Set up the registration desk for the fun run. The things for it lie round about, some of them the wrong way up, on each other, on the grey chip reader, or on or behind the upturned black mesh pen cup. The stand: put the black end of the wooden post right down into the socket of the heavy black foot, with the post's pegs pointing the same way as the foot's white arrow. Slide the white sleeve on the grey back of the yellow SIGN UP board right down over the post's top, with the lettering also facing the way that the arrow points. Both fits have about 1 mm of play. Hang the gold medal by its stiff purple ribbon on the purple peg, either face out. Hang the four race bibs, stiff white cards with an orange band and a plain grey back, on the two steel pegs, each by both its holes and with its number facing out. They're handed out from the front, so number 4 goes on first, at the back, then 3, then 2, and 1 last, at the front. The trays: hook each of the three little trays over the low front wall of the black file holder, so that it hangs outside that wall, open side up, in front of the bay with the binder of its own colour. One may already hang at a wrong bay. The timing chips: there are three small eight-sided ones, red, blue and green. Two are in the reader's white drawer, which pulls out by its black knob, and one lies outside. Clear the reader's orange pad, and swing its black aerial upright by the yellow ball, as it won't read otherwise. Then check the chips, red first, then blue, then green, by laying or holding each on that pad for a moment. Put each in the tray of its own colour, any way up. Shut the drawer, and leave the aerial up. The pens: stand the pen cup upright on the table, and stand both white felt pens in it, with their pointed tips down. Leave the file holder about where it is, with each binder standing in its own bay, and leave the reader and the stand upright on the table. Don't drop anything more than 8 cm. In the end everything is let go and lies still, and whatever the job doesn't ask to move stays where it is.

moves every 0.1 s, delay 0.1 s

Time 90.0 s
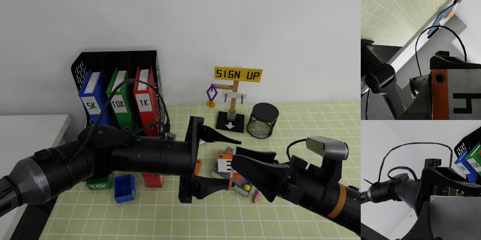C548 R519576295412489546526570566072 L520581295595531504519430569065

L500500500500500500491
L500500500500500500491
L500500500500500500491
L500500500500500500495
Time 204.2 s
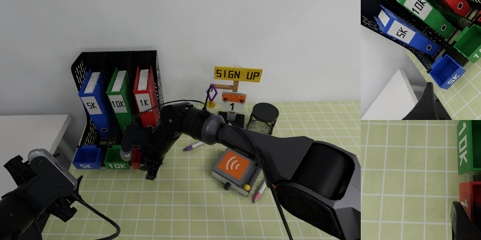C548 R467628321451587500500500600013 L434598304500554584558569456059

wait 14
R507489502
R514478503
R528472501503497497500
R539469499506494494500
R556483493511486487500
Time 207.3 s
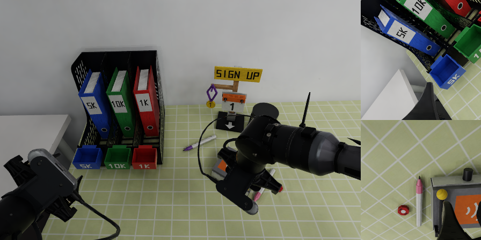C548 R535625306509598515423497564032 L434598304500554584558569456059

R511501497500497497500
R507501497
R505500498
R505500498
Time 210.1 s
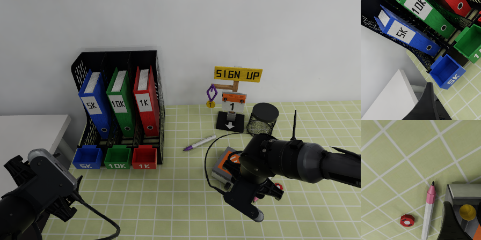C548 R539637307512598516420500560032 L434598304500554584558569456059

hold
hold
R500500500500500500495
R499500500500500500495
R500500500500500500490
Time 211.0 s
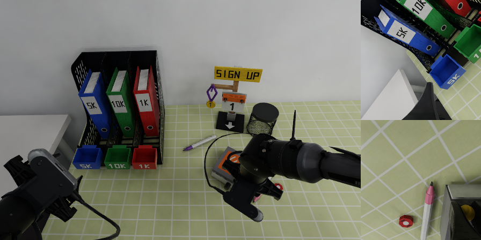C548 R539637307512598516420500560016 L434598304500554584558569456059

R500499500500500500495
R500499500500500500495
R500499500500500500505
hold
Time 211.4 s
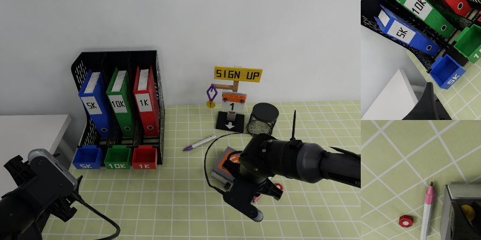C548 R539637307512598516420500560016 L434598304500554584558569456059

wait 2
R500493500501500499500
R500487500502500498500
R502475503504500497500
R505464506506500496500
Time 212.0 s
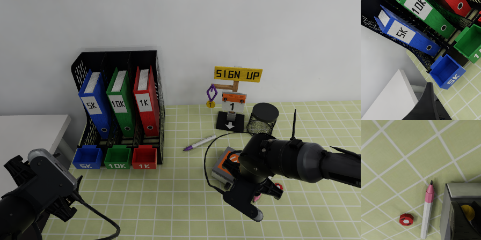C548 R539636307513598516420500560016 L434598304500554584558569456059

R510459512508500495500
R514459517509500494500
R518462523509500494500
R521465528509500494500
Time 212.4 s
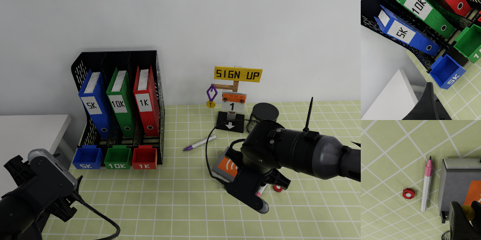C548 R542624310518596523420500560016 L434598304500554584558569456059

R523471532509500494500
R525477534509500494500
R522485530508500495500
R519491525506500496500
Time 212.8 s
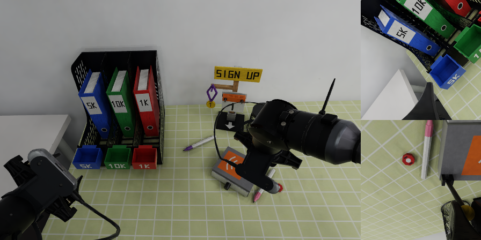C548 R550615321525591532420500561016 L434598304500554584558569456059

R512495518504500498500
R509497513503499498500
R505498508
R503499506
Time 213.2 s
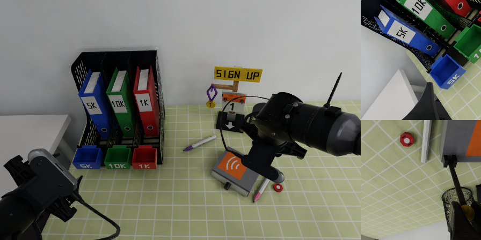C548 R552614325526590535420500561016 L434598304500554584558569456059

R502499504
R501499504
R501499503
R501499503
R501499503
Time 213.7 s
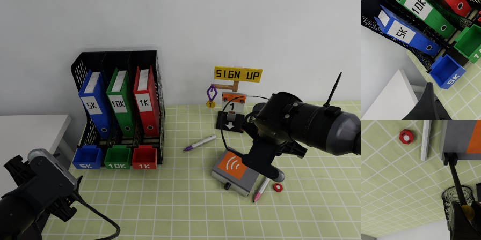C548 R553614325527590535420500560016 L434598304500554584558569456059

R501499502
hold
hold
hold
R500499500500500500517
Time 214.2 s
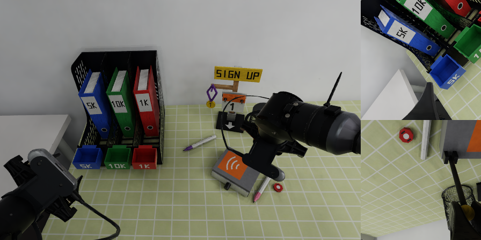C548 R553614326527590536420500560016 L434598304500554584558569456059

R500499500500500500517
R499499500500500500511
hold
hold
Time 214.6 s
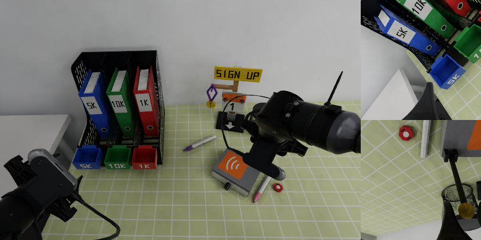C548 R553614326527589536420500560032 L434598304500554584558569456059

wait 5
R498490497500500501500
R495480495501499502500
R488480492
R481485489502499501500
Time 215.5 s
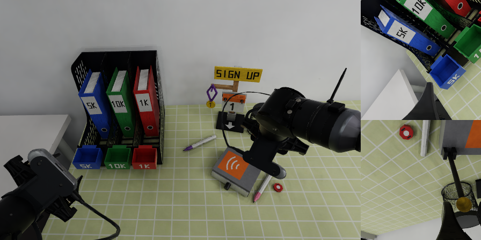C548 R553611326527589536420499560032 L434598304500554584558569456059

R471505485502501499500
R464522483503503497500
R458538478504504495500
R456549473504503494500
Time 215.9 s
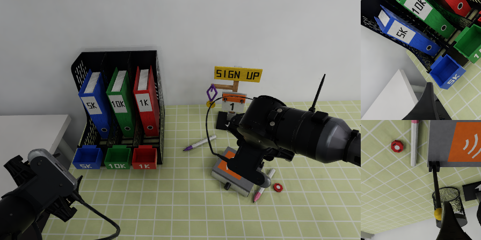C548 R542612321528588539420499560032 L434598304500554584558569456059

R459551469506502494500
R462548468507501495500
R472538474507500497500
R480529479506500498500
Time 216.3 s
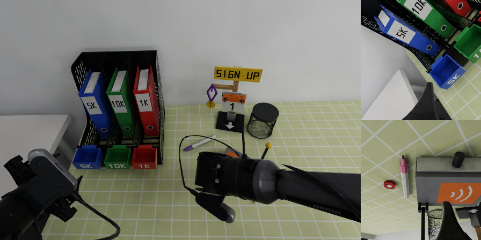C548 R528628311535583543421502561032 L434598304500554584558569456059

R488520486504500499500
R492515490503500500500
R497510494
R499506496
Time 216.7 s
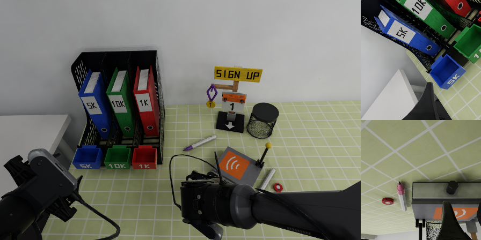C548 R523634306536581546421500561032 L434598304500554584558569456059

R501504498
R502504499
R502504499
R502504499
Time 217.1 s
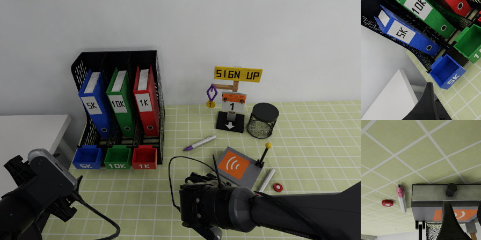C548 R523634306535581547421499561032 L434598304500554584558569456059

R501503499
R500502500
hold
hold
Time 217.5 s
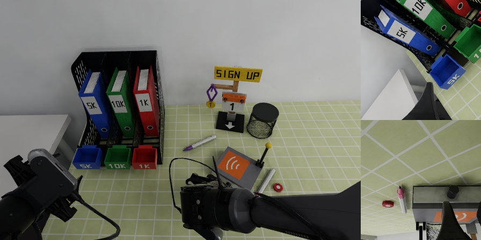C548 R523635306535581547421499561032 L434598304500554584558569456059

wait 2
R503505503
R505510507
R508517511
R510522516
R510520516
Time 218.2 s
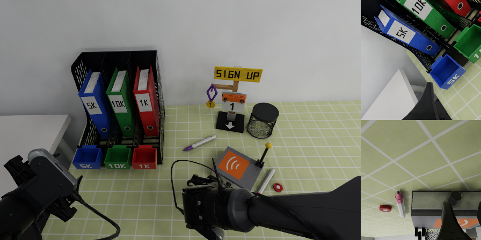C548 R524639307535581547420500560032 L434598304500554584558569456059

R509517514
R506511510
R505508507
R503504505
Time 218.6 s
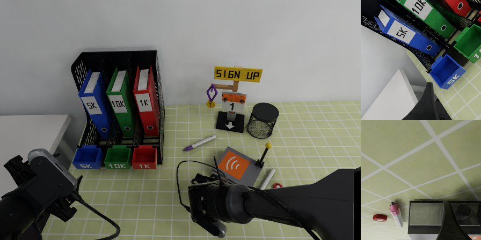C548 R527644311535581547420500560032 L434598304500554584558569456059

R503502503
R503501502
R503500502
R502500502
R502500502
R502500502
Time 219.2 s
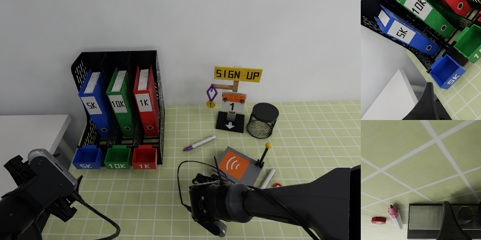C548 R527645311535581547420499560032 L434598304500554584558569456059

hold
hold
hold
hold
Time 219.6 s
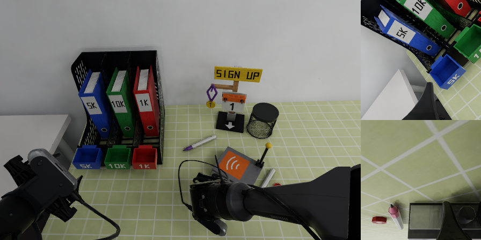C548 R528645312535581547420499560032 L434598304500554584558569456059

R499499500500500500492
R499499500500500500492
R500500500500500500485
R500500500500500500485
R500500500500500500488
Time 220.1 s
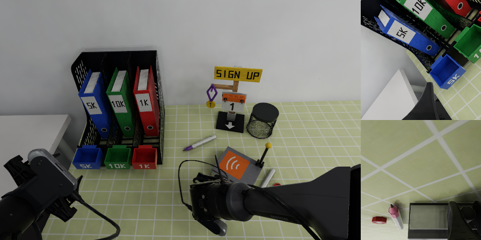C548 R528645312535581547420499560014 L434598304500554584558569456059

R500499500500500500493
R500500500500500500495
R500500500500500500495
hold
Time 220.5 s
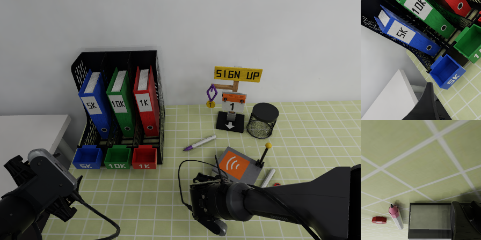C548 R528645312535581547420499560014 L434598304500554584558569456059

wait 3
R496500495
R493500491
R487500483
R483500476
R480500472
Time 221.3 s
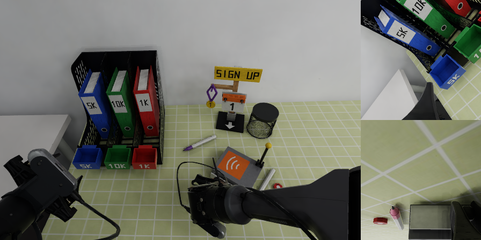C548 R526645309535581547420499560014 L434598304500553584558569456059

R479500471
R482500475
R485500479
R489500485
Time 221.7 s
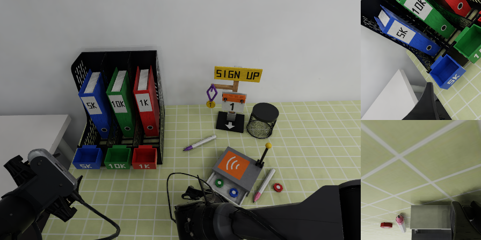C548 R519645301535581547420499560014 L434598304500553584558569456059

R492500489
R495500493
R496500495
R497500496
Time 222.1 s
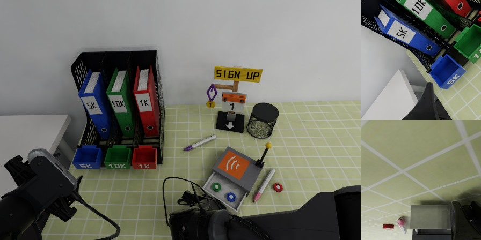C548 R518645299535581547420499560014 L434598304500553584558569456059

R498500496
R498500496
R498500496
R498500497500500500518
R499500498500500500518
R500500499500500500511
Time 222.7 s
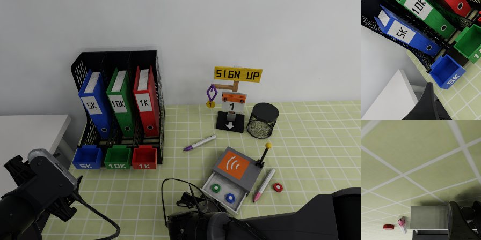C548 R517645298535581547420499560025 L434598304500553584558569456059

hold
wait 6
R498489498
R496479495
R502471499497498501500
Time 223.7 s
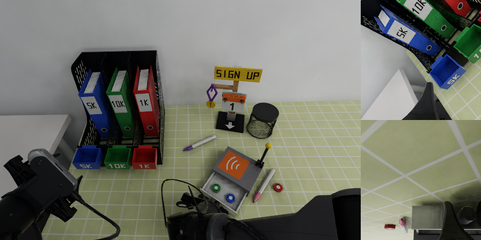C548 R517644298536580547421500561030 L434598304500553584558569456059

R508467502493496501500
R523473511488491502500
R538479519485488502500
R549486521485483504500
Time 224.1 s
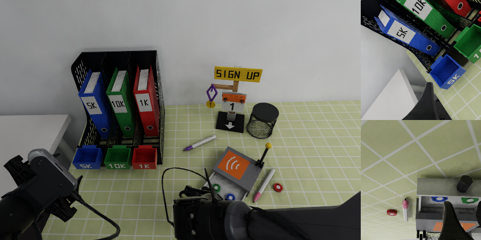C548 R521635299533585542418503557030 L434598304500553584558569456059

R552490520485480506500
R551495517488478507500
R549498515491478507500
R548503512495478507500
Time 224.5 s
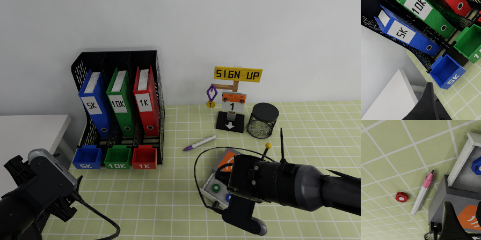C548 R541631306519593531408507538030 L434598304500553584558569456059

R547507510498478507500
R544509507501479506500
R540509506503481504500
R530506504504485503500
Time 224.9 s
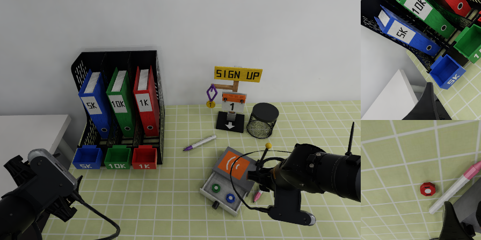C548 R558634307507595530402502518030 L434598304500553584558569456059

R523504503504488502500
R515502502504492502500
R510501502504494501500
R505500502503497501500
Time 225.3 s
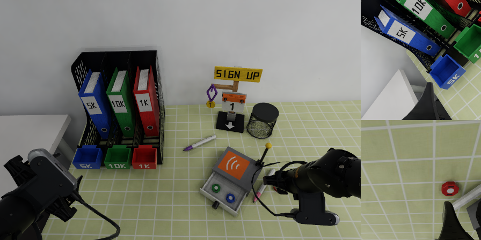C548 R564636307503594533400500509030 L434598304500553584558569456059

R502499502503498501500
R501499502
hold
hold
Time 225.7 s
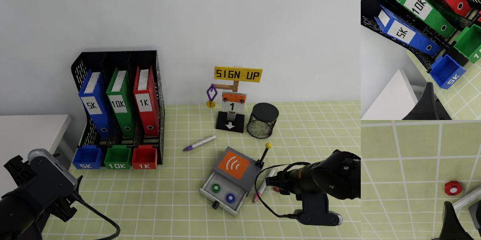C548 R565636308502594534400500507030 L434598304500553584558569456059

hold
hold
hold
hold
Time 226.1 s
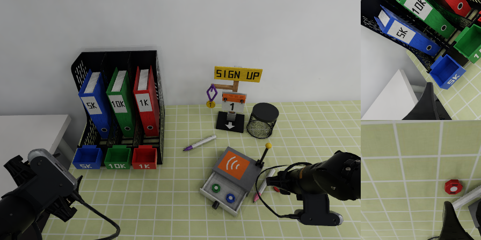C548 R565636308502594535400500506030 L434598304500553584558569456059

hold
hold
R500506502
R500511504
R499521508
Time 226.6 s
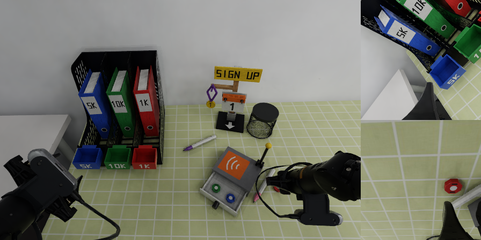C548 R565636308501593536400499506030 L434598304500553584558569456059

R500528510
R500527509
R500523508
R500517505
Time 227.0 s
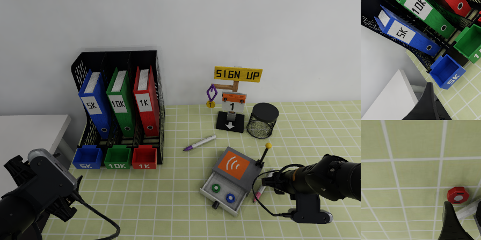C548 R564644312501593536400499506030 L434598304500553584558569456059

R500514504
R501509501
R501507500
R501505499
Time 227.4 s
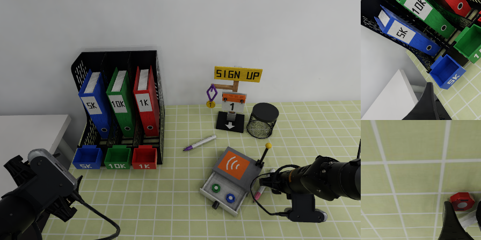C548 R564646313501593537400499505030 L434598304500553584558569456059

R501505499
R501504498
R501504498
R501503499
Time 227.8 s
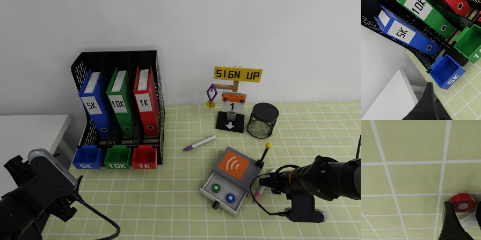C548 R564647313501593536400499506030 L434598304500553584558569456059

R501502499
hold
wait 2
R500501500499500500494
R500501500499500500494
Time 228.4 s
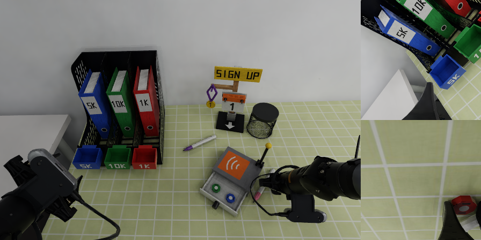C548 R564647313501593536400499506028 L434598304500553584558569456059

R501501499499500500488
R501500500499500500488
R501500500499500500490
R501500500500500499494
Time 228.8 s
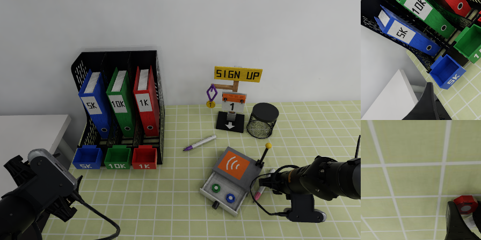C548 R564647313500593536400498506023 L434598304500553584558569456059

R501500500500500499494
R500500500500500500494
R500500499499500500504
hold
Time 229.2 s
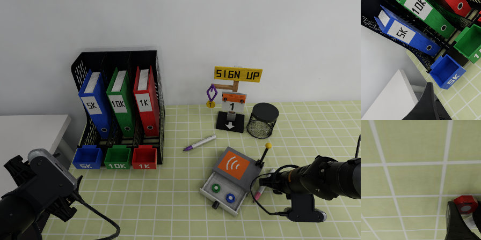C548 R564647313501593536400499506023 L434598304500553584558569456059

hold
hold
hold
R500487500501501499500
R500474501
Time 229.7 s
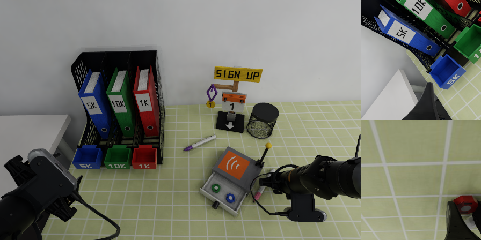C548 R564647313501594535400499506023 L434598304500553584558569456059

R493461501500504499500
R484453504501507501500
R472451505500514500500
R465451505500522500500
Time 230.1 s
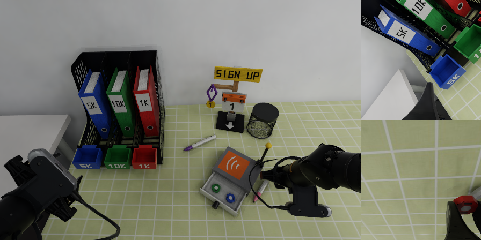C548 R563637312506595532401502512023 L434598304500553584558569456059

R456461515502527501500
R452471524504529501500
R448489532506528501500
R446499535507527501500
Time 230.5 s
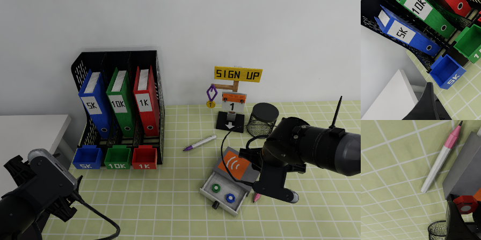C548 R549626318515595529408502539023 L434598304500553584558569456059

R458510528507520502500
R470516520506514502500
R484515511505507501500
R490512508504503502500
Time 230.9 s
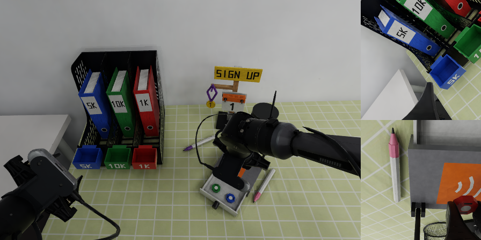C548 R537632325522593528419502559023 L434598304500553584558569456059

R492506507504500503500
R492504505504499503500
R494506504504498502500
R495508503503498502500
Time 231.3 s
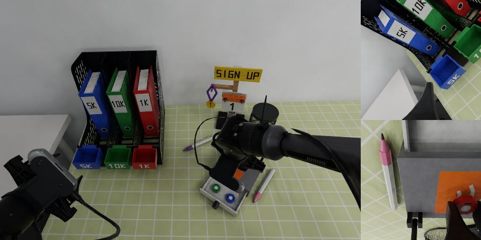C548 R536635326523593529421501561023 L434598304500553584558569456059

R495507503503498502500
R494505503503499502500
R494504503502499502500
R495503502
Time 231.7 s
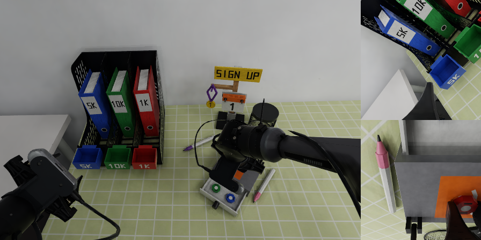C548 R536637326523593530421500561023 L434598304500553584558569456059

R495503501
R495503501
R495503501
R494503501
R495503501
R496503501
